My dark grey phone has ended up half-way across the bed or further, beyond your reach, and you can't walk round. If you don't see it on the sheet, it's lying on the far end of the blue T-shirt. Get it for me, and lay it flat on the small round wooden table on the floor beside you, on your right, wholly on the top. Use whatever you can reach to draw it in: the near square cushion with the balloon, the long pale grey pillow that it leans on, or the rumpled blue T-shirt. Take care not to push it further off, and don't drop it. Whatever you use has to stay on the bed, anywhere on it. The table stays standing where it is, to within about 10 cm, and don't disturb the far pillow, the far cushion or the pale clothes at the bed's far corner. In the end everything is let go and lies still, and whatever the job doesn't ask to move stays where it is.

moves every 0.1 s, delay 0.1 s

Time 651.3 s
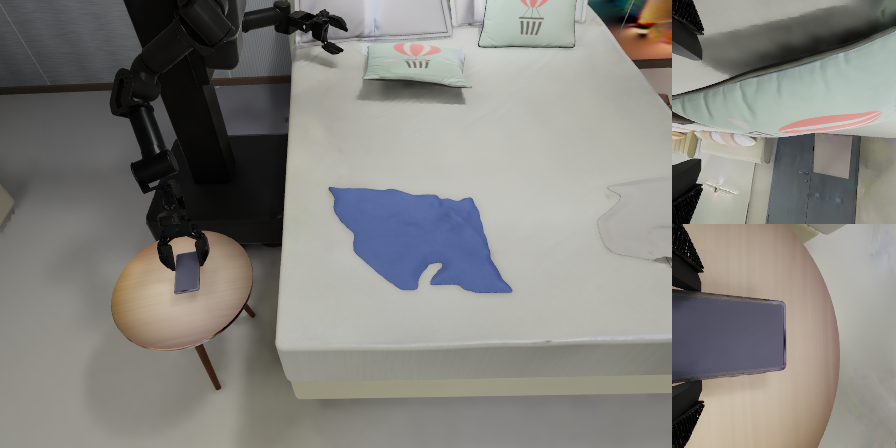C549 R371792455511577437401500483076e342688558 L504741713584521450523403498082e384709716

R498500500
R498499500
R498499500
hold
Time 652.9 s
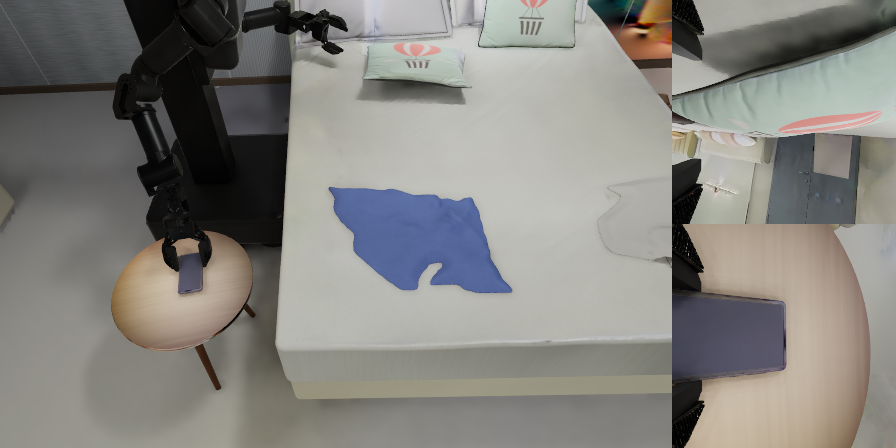C549 R369802462511577437401500484076e343689557 L504741713584521450523403498082e384709716

R499503501500499501514
R497503503501500501507
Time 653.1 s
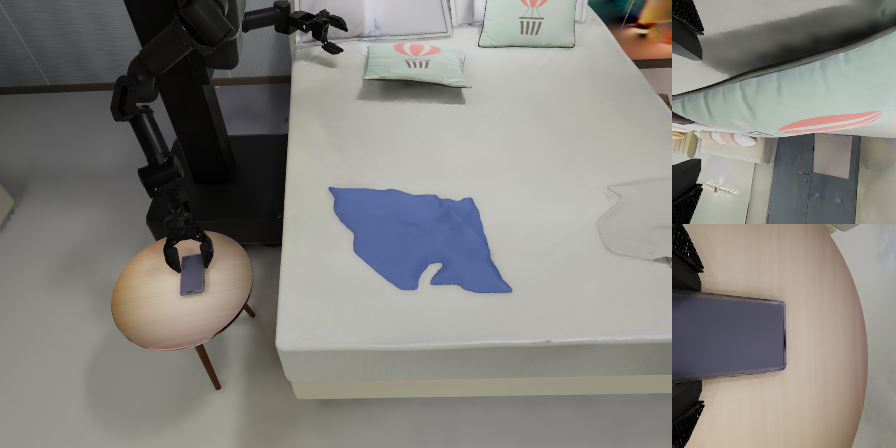C549 R370802461511576436401500483076e343687553 L504741713584521450523403498082e384709716

R499502501500500500506
R499501501
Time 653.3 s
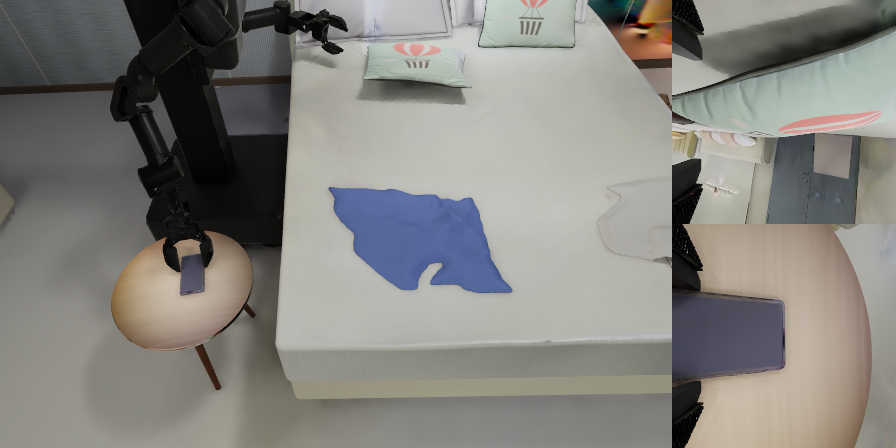C549 R369803461511576436401500483079e342687553 L504741713584521450523403498082e384709716

hold
R501501502
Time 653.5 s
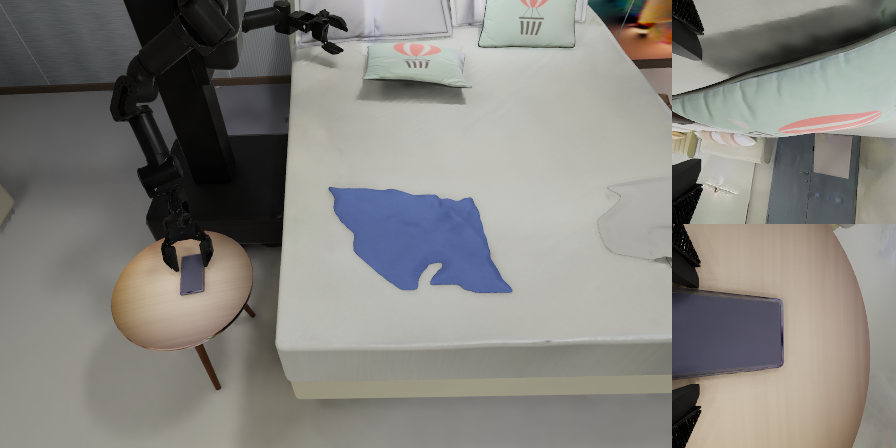C549 R369803461511576436401500483082e342687553 L504741713584521450523403498082e384709716

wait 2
R500496500
R500491500
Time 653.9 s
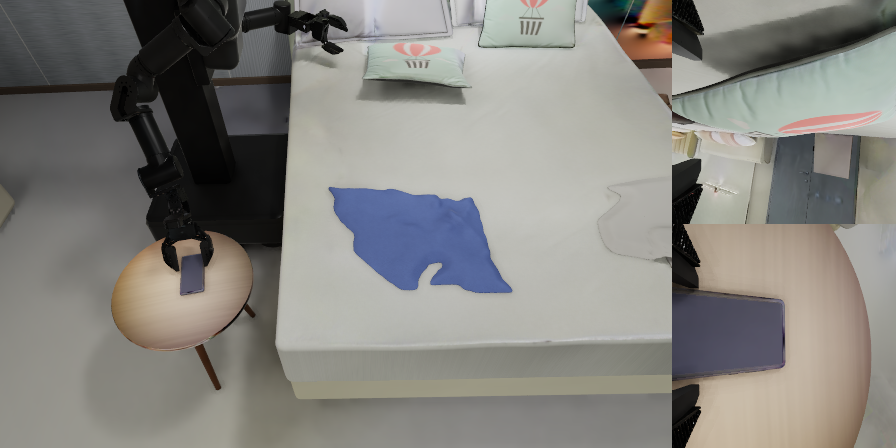C549 R370803462511576436401500483082e342687553 L504741713584521450523403498082e384709716

R499479501
R498470502e482468491
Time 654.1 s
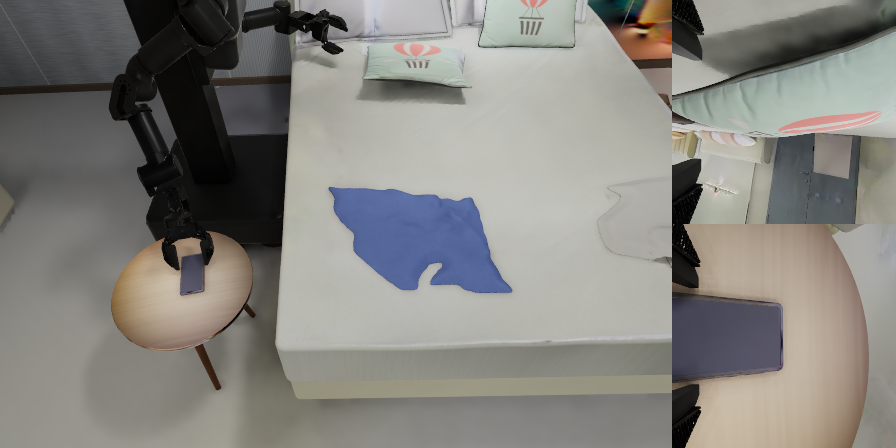C549 R370800462511576437402500483082e341685553 L504741713584521450523403498082e384709716

R497459511e476455495
R495455523
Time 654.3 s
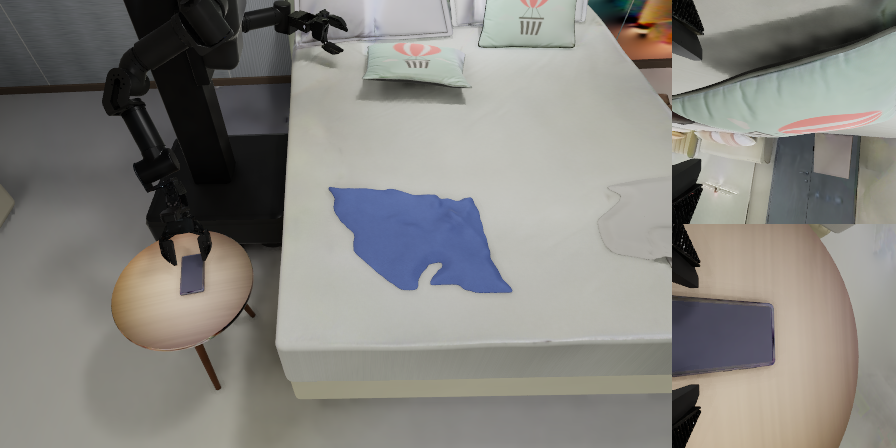C549 R370794462511576436401501484082e337678553 L504741713584521450523403498082e384709716

R494460529
R496463525e484456506
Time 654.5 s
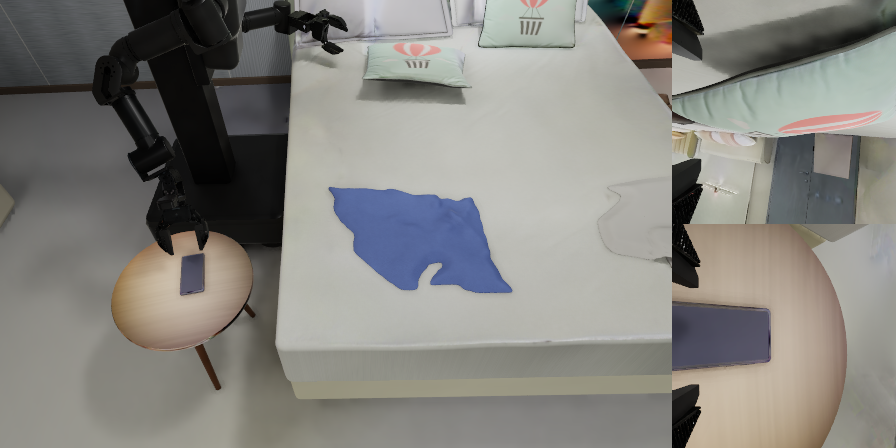C549 R368785468511576436401500483082e332669555 L504741713584521450523403498082e384709716

R499473515e491463495
R498483511
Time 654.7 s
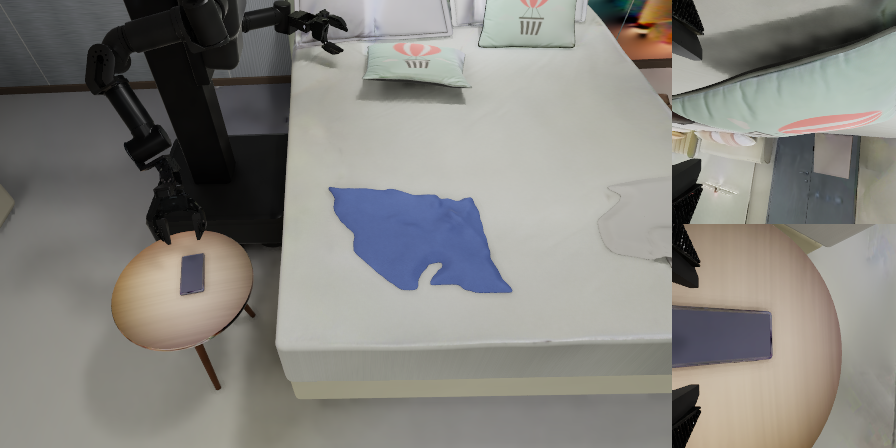C549 R368778472511576436401500483082e330662556 L504741713584521450523403498082e384709716

R498493507
R499497502e500494497
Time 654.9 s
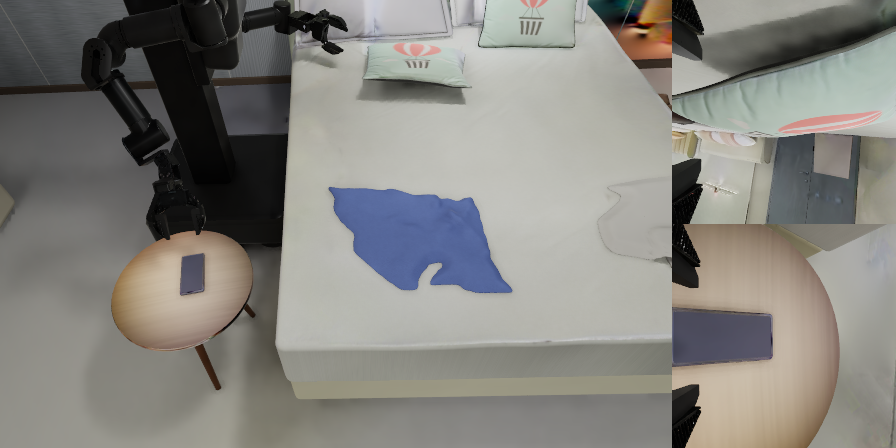C549 R368776474511576436402500482082e329658555 L504741713584521450523403498082e384709716

Re500497495
hold
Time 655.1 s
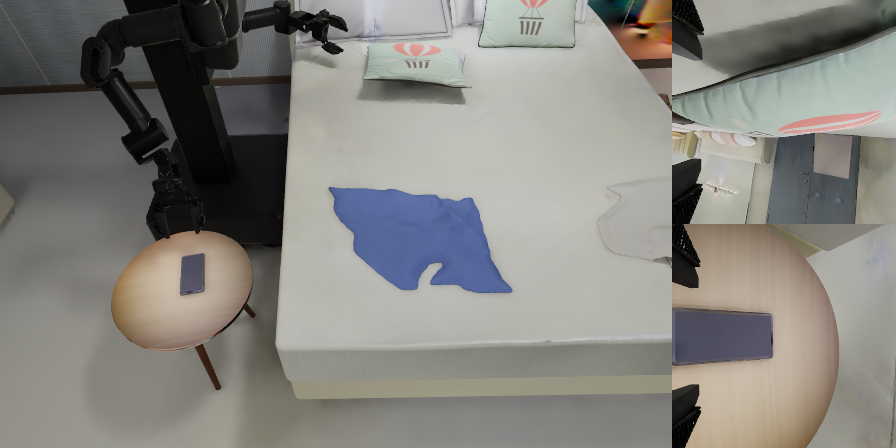C549 R368775474511576436402500483082e329657555 L504741713584521450523403498082e384709716

hold
hold
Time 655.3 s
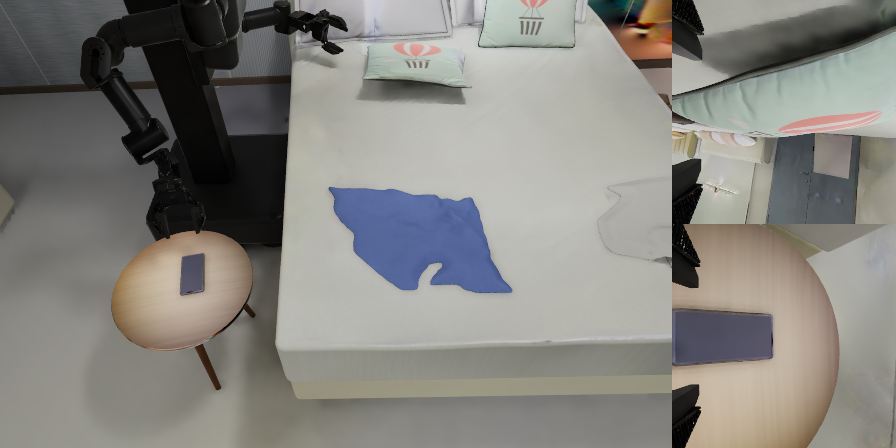C549 R368775474511576436402500483082e329657555 L504741713584521450523403498082e384709716

hold
hold
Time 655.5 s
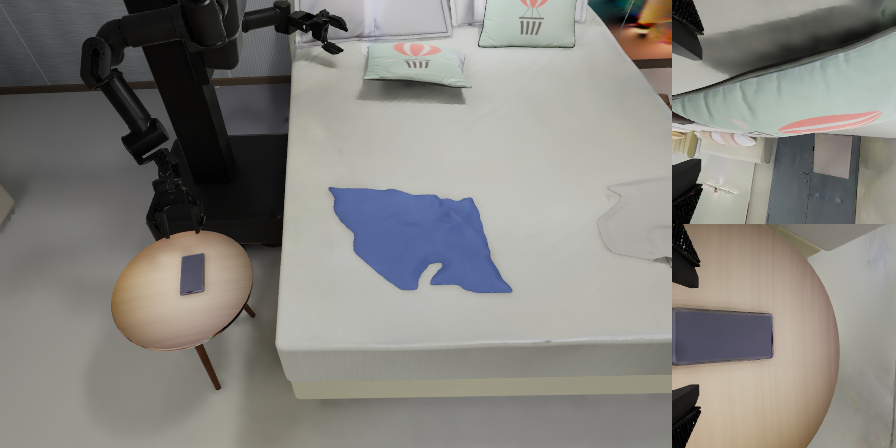C549 R367775474511576436401500483082e329657555 L504741713584521450523403498082e384709716

hold
hold
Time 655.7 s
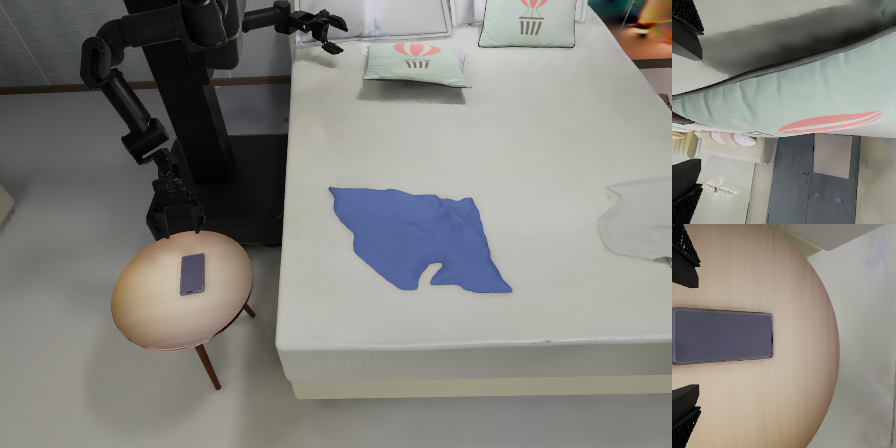C549 R367775474511576436401500483082e329657555 L504741713584521450523403498082e384709716

hold
hold
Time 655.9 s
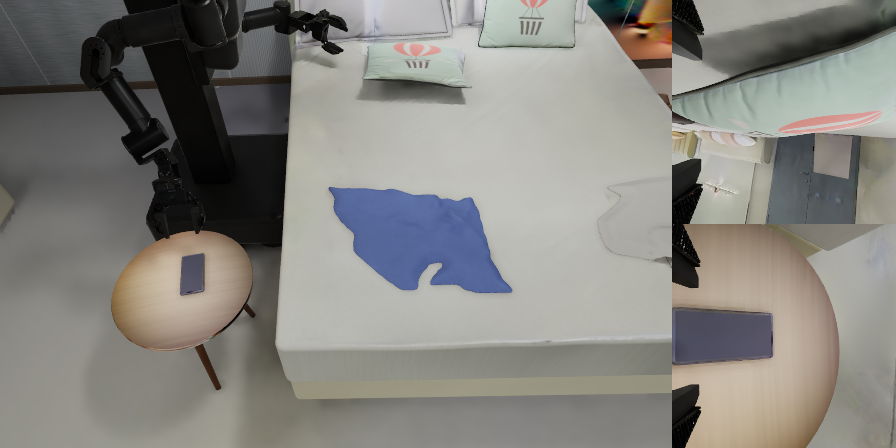C549 R367775474511576436401500483082e329657554 L504741713584521450523403498082e384709716

hold
hold
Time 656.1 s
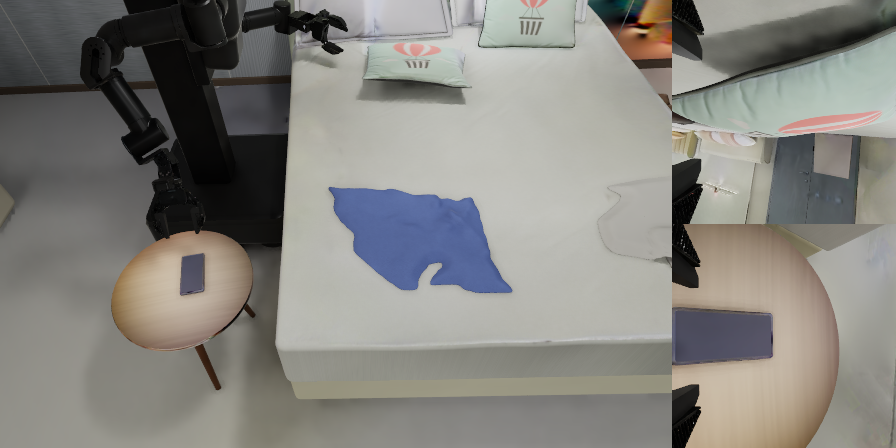C549 R367775474511576436401500483082e329657554 L504741713584521450523403498082e384709716

hold
hold
